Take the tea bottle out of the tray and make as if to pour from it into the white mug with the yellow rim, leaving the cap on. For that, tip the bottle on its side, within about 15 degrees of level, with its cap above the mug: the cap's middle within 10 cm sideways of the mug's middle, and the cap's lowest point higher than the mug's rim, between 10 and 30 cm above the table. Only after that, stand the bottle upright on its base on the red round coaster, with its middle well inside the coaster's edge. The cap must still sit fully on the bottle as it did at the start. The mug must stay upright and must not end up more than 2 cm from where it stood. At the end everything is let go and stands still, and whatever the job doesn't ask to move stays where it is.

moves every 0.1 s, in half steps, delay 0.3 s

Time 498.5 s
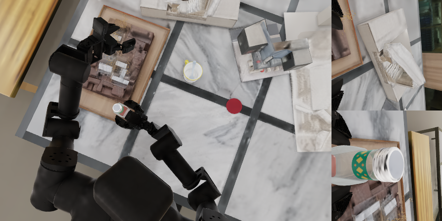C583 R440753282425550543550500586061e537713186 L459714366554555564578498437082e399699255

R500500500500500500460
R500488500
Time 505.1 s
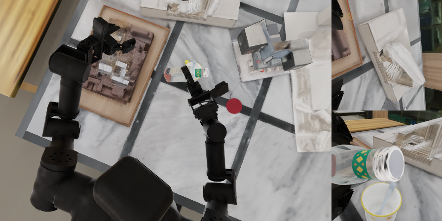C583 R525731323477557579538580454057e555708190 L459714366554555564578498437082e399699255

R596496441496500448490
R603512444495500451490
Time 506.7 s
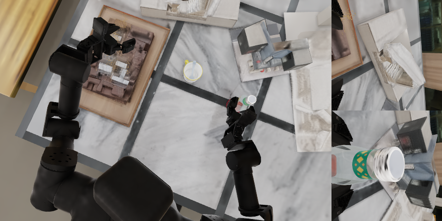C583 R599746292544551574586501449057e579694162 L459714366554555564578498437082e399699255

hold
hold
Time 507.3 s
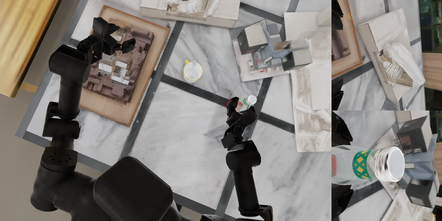C583 R599746292544551574586501449057e579694162 L459714366554555564578498437082e399699255

R499534504
R502538506
R501528502
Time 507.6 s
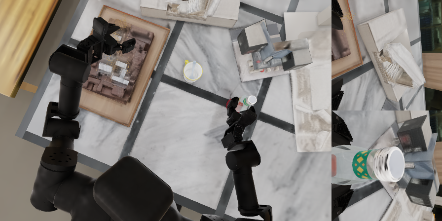C583 R600748292544551574586500448057e578694162 L459714366554555564578498437082e399699255

R498514501
R499504503
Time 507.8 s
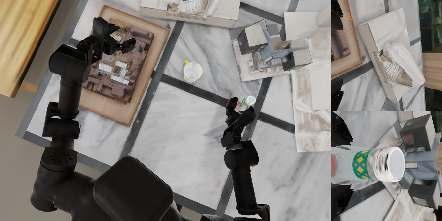C583 R600751293544550574586501448057e577695163 L459714366554555564578498437082e399699255

R498504501
R498504501
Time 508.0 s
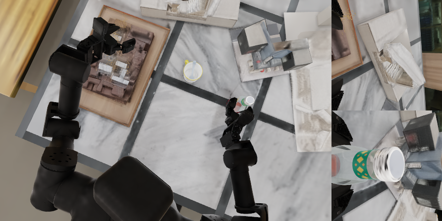C583 R600754293544550574586501448057e576696163 L459714366554555564578498437082e399699255

R498504501
R498504501
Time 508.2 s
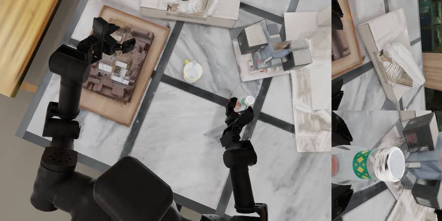C583 R600754293545550574586501448057e576696163 L459714366554555564578498437082e399699255

R497504499
R497504499
R497502499
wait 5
R497502499499500498526
R497502499499500498526
R500502500500500500523
R505496502502500499512
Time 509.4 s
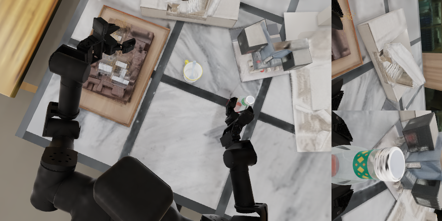C583 R600754293545550574586500448057e576696164 L459714366554555564578498437082e399699255

R505496502
R504496501
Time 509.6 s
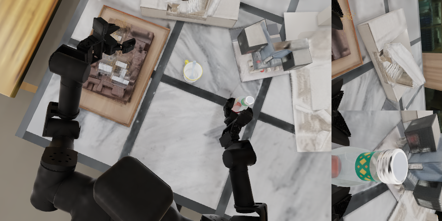C583 R599755293544551574586500449074e576696164 L459714366554555564578498437082e399699255

R504498501
R502498499
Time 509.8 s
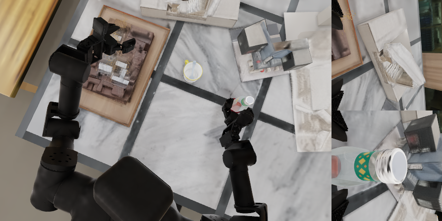C583 R599754293544550574586500449082e576696164 L459714366554555564578498437082e399699255

R494492489
R488484477
R471466453
R457452432
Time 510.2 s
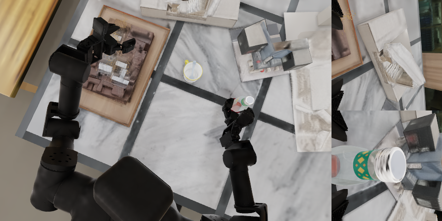C583 R599754292544550574586500449082e576696162 L459714366554555564578498437082e399699255

R448448425
R448448425
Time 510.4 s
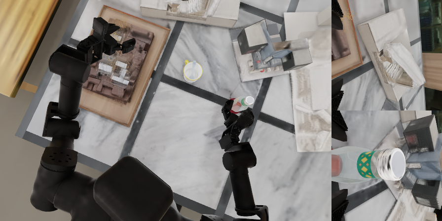C583 R598752289545550574586500448082e577695160 L459714366554555564578498437082e399699255

R462462446e498474448
R473476465e492486465
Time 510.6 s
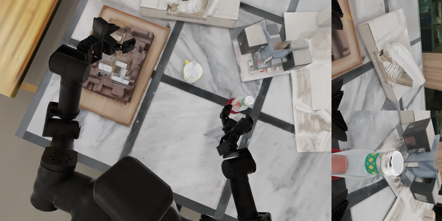C583 R594747282545550574586500448082e579691153 L459714366554555564578498437082e399699255

R488490483
R496496495
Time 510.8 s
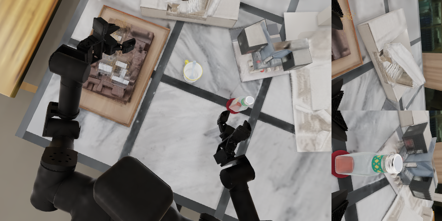C583 R589742275545550574586500448082e580687147 L459714366554555564578498437082e399699255

hold
hold
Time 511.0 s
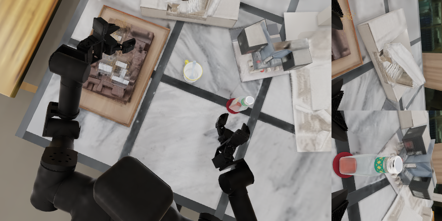C583 R587740272544550574586500449082e579686144 L459714366554555564578498437082e399699255

hold
hold
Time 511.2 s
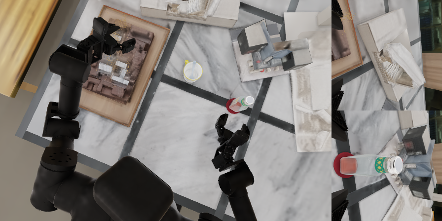C583 R587740272544550574586500449082e579685144 L459714366554555564578498437082e399699255

hold
hold
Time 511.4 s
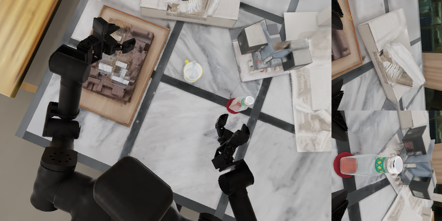C583 R587740272544550574586500449082e579685144 L459714366554555564578498437082e399699255

hold
hold
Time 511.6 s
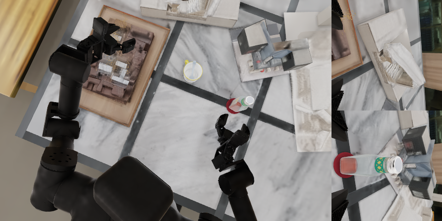C583 R587740272544550574586500449082e579685144 L459714366554555564578498437082e399699255

hold
hold
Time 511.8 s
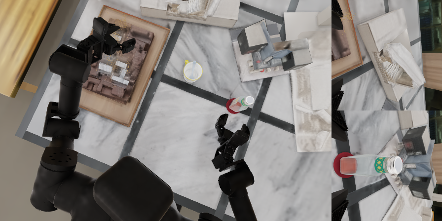C583 R587740272544550574586500449082e579685144 L459714366554555564578498437082e399699255

hold
hold
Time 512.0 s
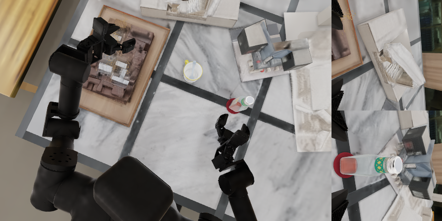C583 R587740272544550574586500449082e579685144 L459714366554555564578498437082e399699255

hold
hold
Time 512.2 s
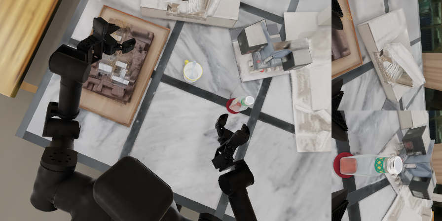C583 R587740272544550574586500449082e579685144 L459714366554555564578498437082e399699255

done
